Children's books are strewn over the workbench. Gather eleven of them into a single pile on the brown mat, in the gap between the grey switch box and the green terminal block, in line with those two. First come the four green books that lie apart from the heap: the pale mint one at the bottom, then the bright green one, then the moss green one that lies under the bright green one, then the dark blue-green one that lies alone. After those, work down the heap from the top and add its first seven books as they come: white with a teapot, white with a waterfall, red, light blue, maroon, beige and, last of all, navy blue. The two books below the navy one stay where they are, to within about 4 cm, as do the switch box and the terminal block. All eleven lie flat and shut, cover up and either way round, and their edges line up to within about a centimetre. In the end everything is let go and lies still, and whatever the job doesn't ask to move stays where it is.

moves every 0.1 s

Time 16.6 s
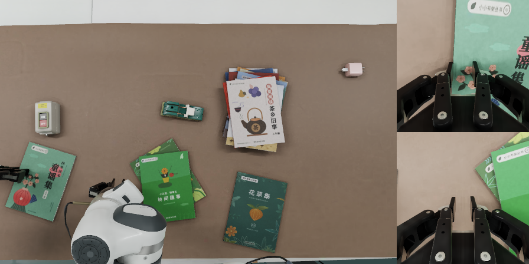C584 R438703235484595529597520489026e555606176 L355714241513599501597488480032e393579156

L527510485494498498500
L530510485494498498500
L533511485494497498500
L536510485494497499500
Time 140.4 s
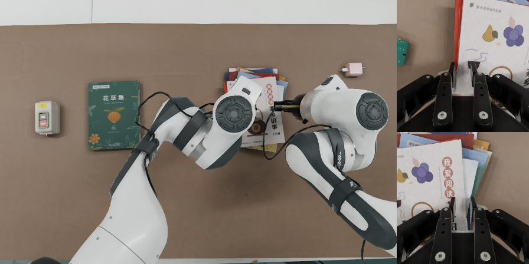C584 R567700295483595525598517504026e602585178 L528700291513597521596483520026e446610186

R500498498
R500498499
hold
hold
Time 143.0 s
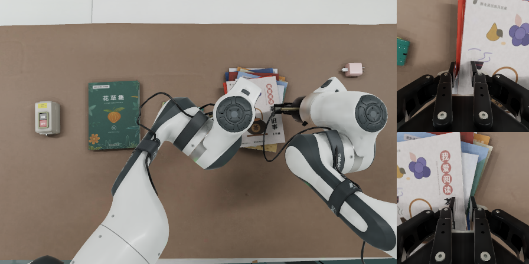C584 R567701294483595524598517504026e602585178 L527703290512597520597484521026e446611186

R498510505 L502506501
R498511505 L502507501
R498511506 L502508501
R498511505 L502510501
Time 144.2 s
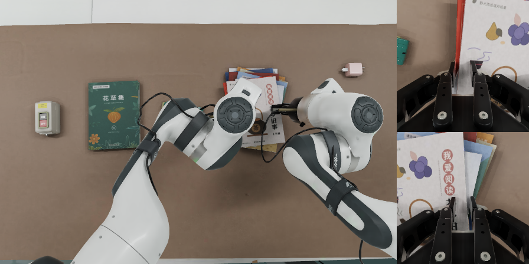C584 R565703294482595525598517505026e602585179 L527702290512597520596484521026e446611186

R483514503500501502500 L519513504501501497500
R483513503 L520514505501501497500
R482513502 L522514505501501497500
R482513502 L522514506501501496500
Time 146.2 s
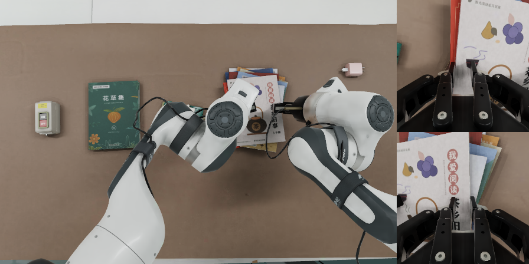C584 R565701295472593525596527506026e604585179 L529701291520595524595475519026e444608186

R462473493498495511500 L535465493503505480500
R462472492498495510500 L534466493503505481500
R462476492498496508500 L534471493503505483500
R462481492497496507500 L534476494503504485500
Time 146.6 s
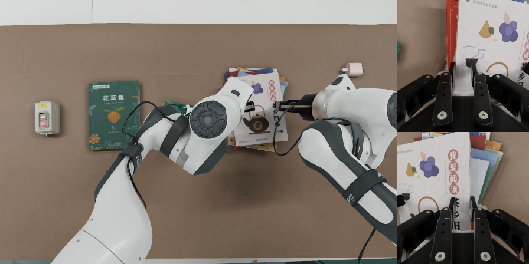C584 R564696295466591524594533508026e605584176 L529695291528593524593467517026e440604185

R462486492497496506500 L534481495503504487500
R463490493497496506500 L535484495503503488500
R463492493498497505500 L535485496503503489500
R464492493498497505500 L536485496502503489500
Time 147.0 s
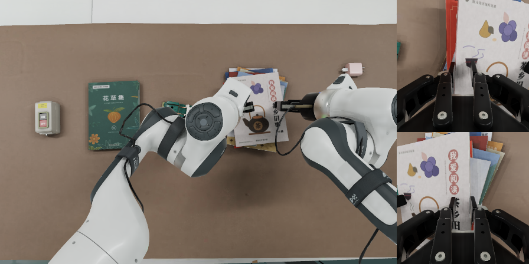C584 R564694294465591524594534508026e605584176 L529694290530592525592466517026e439603184

R463492493498497505500 L535485497502503490500
R463492493498497504500 L535485497502503490500
R463492493498497504500 L535485497502503490500
R463492493498497504500 L535485497502503490500
R460492493498497504500 L532485497502503490500
R457492493498497504500 L529485497502503490500
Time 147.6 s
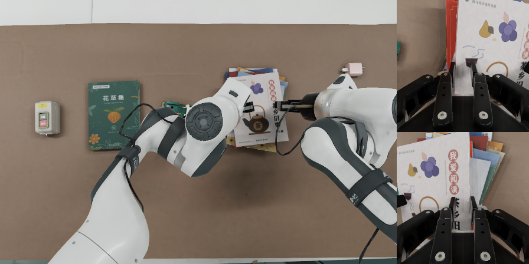C584 R564694294465590524594534508026e605584176 L529695290530592525592466517026e439603184

R448492493498497504500 L520485497502503490500
R440492493498498504500 L512485497502504490500
R429492493499498504500 L501485498502504490500
R421493494499499504500 L493485498503504490500
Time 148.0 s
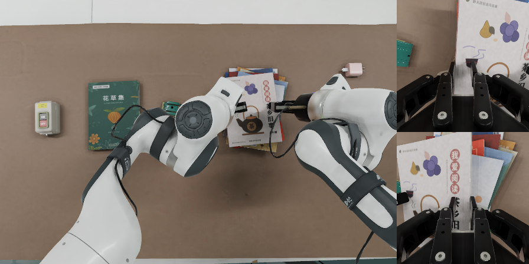C584 R559694294464590524593535510026e604584176 L524695290530593524593466516026e437601184

R430495495499500503500 L502484498503503490500
R427496496 L500484497503503490500
R426498497 L498483496503503490500
R428499499499500502500 L500483497503503490500
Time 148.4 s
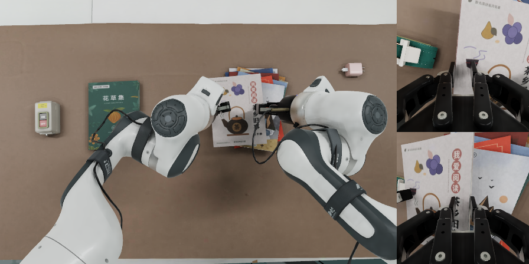C584 R547692292463590524593535510026e601584176 L511695290530593523593466516026e431597182

R422500500500500503500 L495483498503503490500
R420502501501500503500 L492483499504503490500
R419503501501500503500 L491483499504503491500
R417503501501500503500 L489482499504503491500
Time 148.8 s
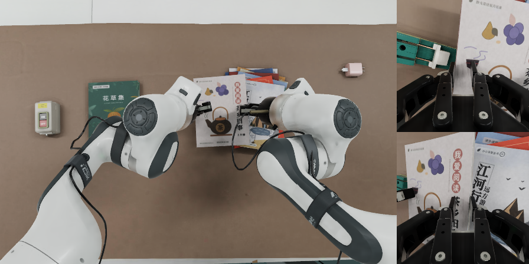C584 R534691291463590526593535510026e598585177 L499696290531593522593466515026e425593180

R416502501500500503500 L488482498504503491500
R417502502501501503500 L488481499504503491500
R416502502501501503500 L488481499504503492500
R415502502502501503500 L487481500504503492500
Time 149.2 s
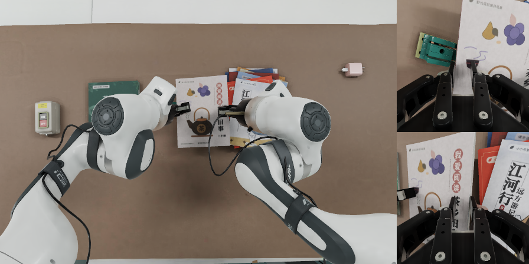C584 R519691290464589526593535509026e594587180 L484696290531593521593465515026e420589177

R416502502502501503500 L488482500504503492500
R416502502502500504500 L487482500504503492500
R416503503502500504500 L487482500503503493500
R416503503502501504500 L488482500503503493500
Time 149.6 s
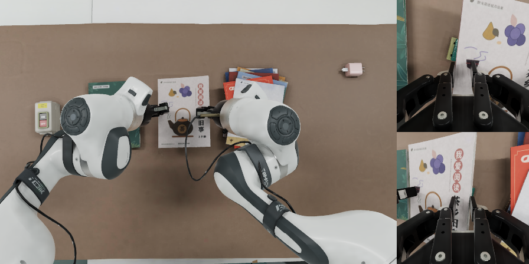C584 R505691290463589527593536509026e589590183 L469697289532592521593465514026e415587175

R416503503502501503500 L488482500503503493500
R416503502503501503500 L487483499503503493500
R416503501503501503500 L487483499502503493500
R416502500502501503500 L487482498502504493500
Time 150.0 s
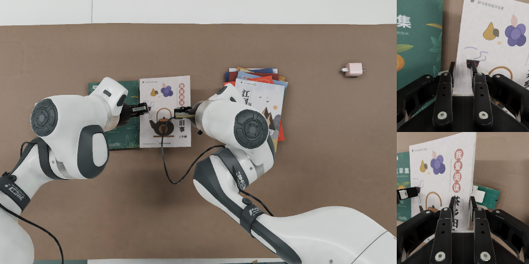C584 R490691290463588529593536509026e582594185 L455697290532592522592464514026e411585173

R416502500502501503500 L487482499502504493500
R417502500502500503500 L488482499502504493500
R417502500502500503500 L488482500502504493500
R417503500502500503500 L488483500501504493500
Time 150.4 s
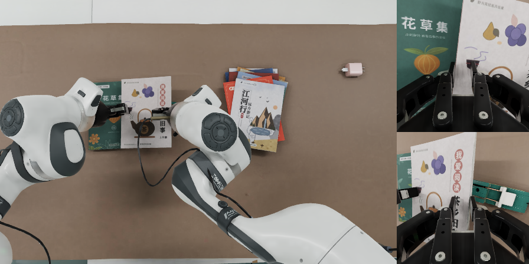C584 R475690289462588530593537509026e575600188 L440697289533592521592464513026e407584171

R421503500502501503500 L491483501501504493500
R421504500503501503500 L491484501502504493500
R420504499503501503500 L490485502502504493500
R429505499503501502500 L499485501502504493500
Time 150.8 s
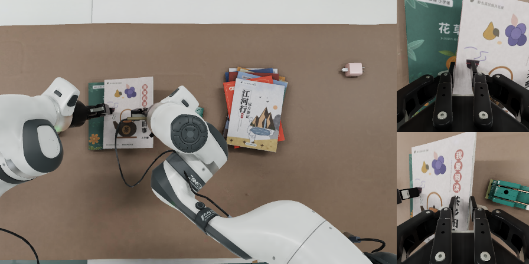C584 R462691289462588530592537508026e567606189 L427698289533592520592464513026e404583170

R431507498503501502500 L501488502502504493500
R436509499503501502500 L505489502502504493500
R441509498503501503500 L510490503502504493500
R445511498504501503500 L513492503502504493500
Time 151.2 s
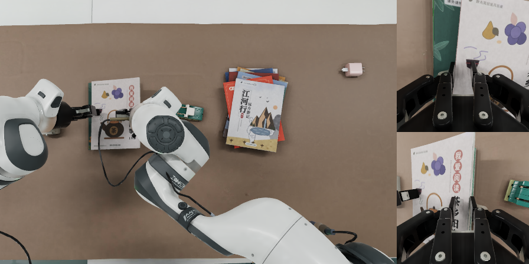C584 R452692289462588530593537508026e561613191 L417699288533592520593464513026e402583170

R449512497504501503500 L518493505503504493500
R453512496503501503500 L521494506503504493500
R456510494503500503500 L524494507503504493500
R459510493503500503500 L528495508502504493500
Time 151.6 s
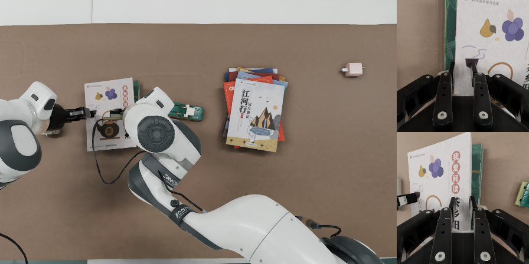C584 R448695290462587531592537508026e558618192 L413700287533592520593464513026e401583170

R462510492503500502500 L530496509502504492500
R464510492503500502500 L532498510502504492500
R465508491503501502500 L533497511503504492500
R465507491503501503500 L534497511503503493500
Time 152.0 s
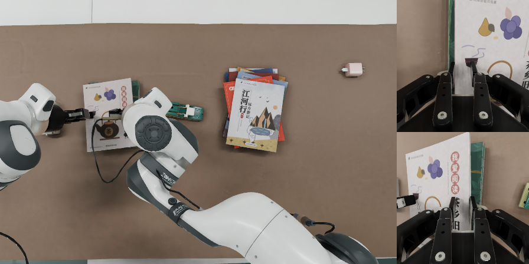C584 R446698291463588531593537508026e557621193 L412702286534592519592464512026e401584171

R466507490503501503500 L534497512503503493500
R467505490503500503500 L535495512503503493500
R467503490503500503500 L535494513503503493500
R466502490503500503500 L534493513503503494500
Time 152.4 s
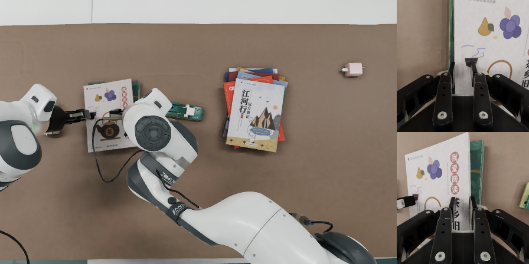C584 R446699291463588530593536508026e556622193 L412703286534592519592463512026e401584172

R466501490503500503500 L534492513503503494500
R466501490503500503500 L534491513504503494500
R466501490504500503500 L534491513504503494500
R466501490504500504500 L534491513504503494500
R466500490503500504500 L534491513503503494500
R467500490503500504500 L534492513503503494500
R467500490503500504500 L534491513503503494500
R467502490503500504500 L535491515503503494500
R468504491503500504500 L535492516503503494500
R469507492503500504500 L536492520503503494500
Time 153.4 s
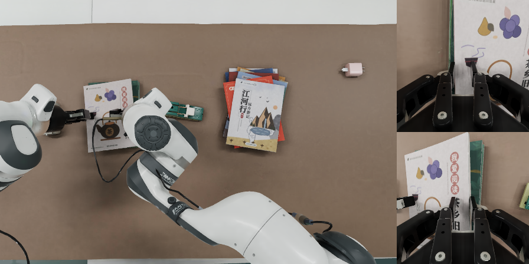C584 R446699291463588530593536508026e556622193 L412704286534592519592463512026e401584172

R469511493503500504500 L537493523503503494500
R470514494504500504500 L537495525504503494500
R470514494504500504500 L537496525503503494500
R469511494504500504500 L537496524503503494500
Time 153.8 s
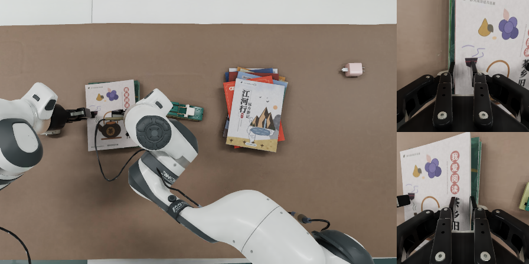C584 R447703291464588530593535507026e556623193 L412704287534592518592463512026e401585173

R468509493504500504500 L537498522503503494500
R467507493504500505500 L536499520504503494500
R467504493505500505500 L536499519504503494500
R467504493505500505500 L536499519504502494500
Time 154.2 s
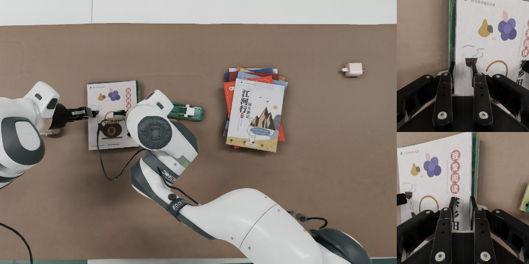C584 R447706291464589530593535507026e556625194 L412706288534592518592464512026e401586175

R467505493505500505500 L536500518504502494500
R467504493504500505500 L536499518504502494500
R467503492504500505500 L536499518504503494500
R467500492504500505500 L536497518504503494500
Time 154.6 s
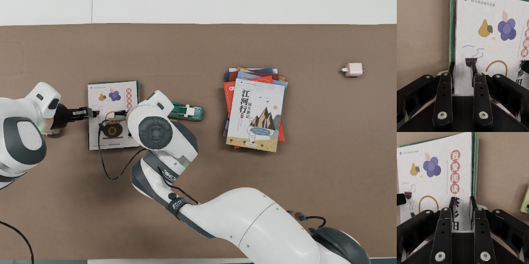C584 R447707291464588530593535507026e555625194 L412707288534592518592464512026e401586175

R467499492504500505500 L536497518504503494500
R467499492504500505500 L536497518504502493500
R467499492504500505500 L536497518504502493500
R467499492504500505500 L536497518504502494500
R466499492504500505500 L536497517503503494500
R466499492504500505500 L535497517503503494500
R466499492504500505500 L535497517503503494500
R477502495504501500500 L523498518503501499500
R488505499504503496500 L511499519503500504500
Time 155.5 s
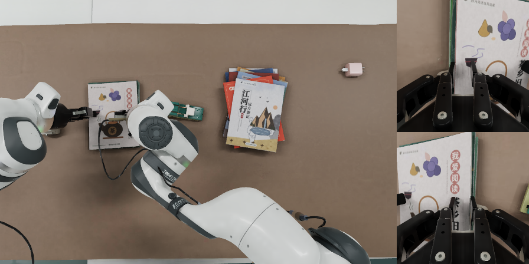C584 R448708291465589530593535507026e555626194 L412707288534592519592464512026e401586175

R498507502503504491500 L499500519503499509500
R509508506503506487500 L487500519502497513500
R509501506503505489500 L488493518503497510500
R507493508504504492500 L490486517503498506500
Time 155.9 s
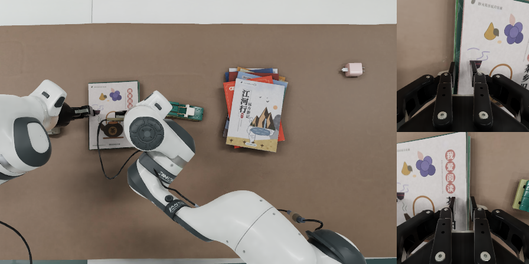C584 R450708291472591530596528504026e554626193 L411707289524595518595473513026e402586175

R510484507504503494500 L502478516503499501500
R516478505503503495500 L512470513503500498500
R529475502502504495500 L527468510503502495500
R541474498502505495500 L537468508503503494500
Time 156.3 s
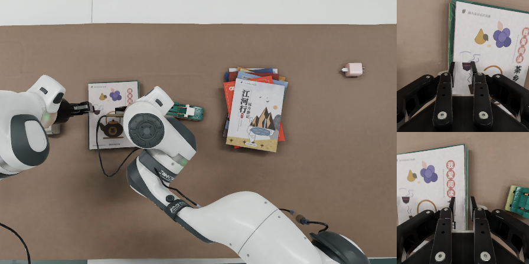C584 R453702294473591532596527503026e555623192 L413701291525595520595473512026e403585174

R538482496501504495500 L532475507503502494500
R545489493501504495500 L538482507502502493500
R548495492501504495500 L543488507502502493500
R546499492501504496500 L542491507502502494500
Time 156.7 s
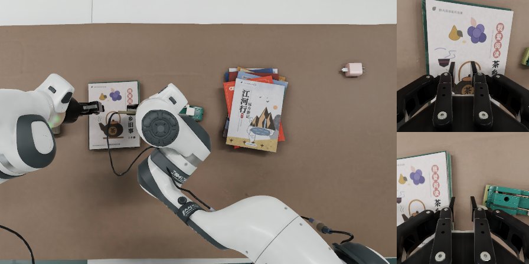C584 R463698293476592531597525500026e560614190 L423697291529594520595469509026e404584172

R549500492501504497500 L547492508502502495500
R551500492501504498500 L549492510502502496500
R553499492501503498500 L551493512502501496500
R555498492501503498500 L552494513503501496500
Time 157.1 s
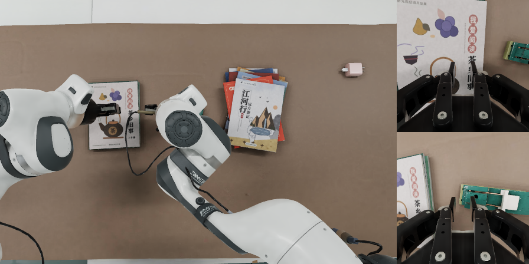C584 R477698293479592531597524496026e566606188 L437696289532593518594467506026e407584172

R555498491501503498500 L552496514503501497500
R555497491 L552498516503501498500
R555497491501502499500 L553500518503501498500
R554498491 L553501519503502499500
